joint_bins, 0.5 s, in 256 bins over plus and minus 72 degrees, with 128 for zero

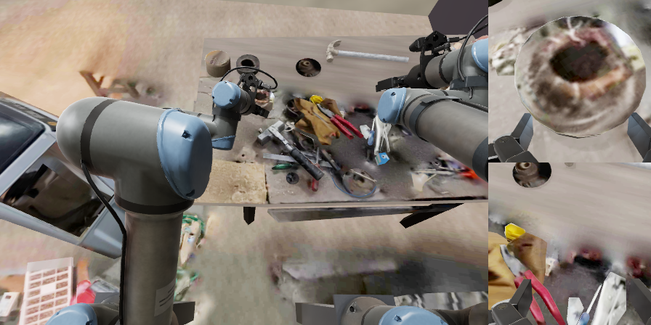R joints -93 -105 -109 -22 98 -11, 656 -457 204, 56 11 -82, 16 -99 -2, 88. L joints -104 -135 -94 -5 81 11, 725 -35 20, 52 -29 -80, -49 -87 0, 86. Camera 74 -7 778, 48 1 -88, 1 -100 -1

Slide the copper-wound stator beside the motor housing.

128 128 128 128 128 128 255 126 125 134 127 130 125 247
